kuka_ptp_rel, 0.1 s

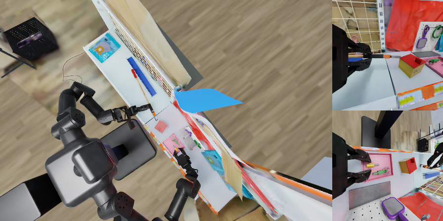R joints -32 -67 52 -96 -18 7 60, 391 -259 23, -1 57 -82, 100 1 0, 29. L joints -12 59 -71 -142 -53 67 -16, 397 154 85, 84 -19 -50, -50 6 -86, 16. Camera 418 -52 1194, 6 10 -99, 84 -55 0

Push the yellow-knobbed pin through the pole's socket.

R: PTP_REL {A1 0.12, A2 0.11, A3 0.09, A4 0.18, A5 0.10, A6 -0.17, A7 -0.15}
R: GRIP(29.9)
L: GRIP(0.0)
